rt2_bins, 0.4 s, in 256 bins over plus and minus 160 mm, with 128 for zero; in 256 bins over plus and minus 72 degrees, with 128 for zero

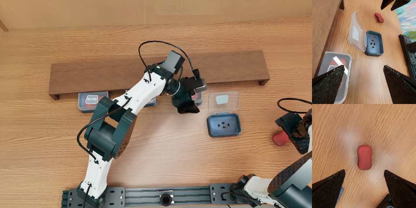R 193 -452 81, 8 -17 -98, -88 -47 1, 82. L 328 -113 97, -20 -71 -68, -94 -4 32, 82. Camera 20 36 903, 35 -1 -94, -3 -100 -1

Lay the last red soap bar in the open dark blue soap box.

0 127 120 101 128 128 127 19 129 129 127 129 128 128 25
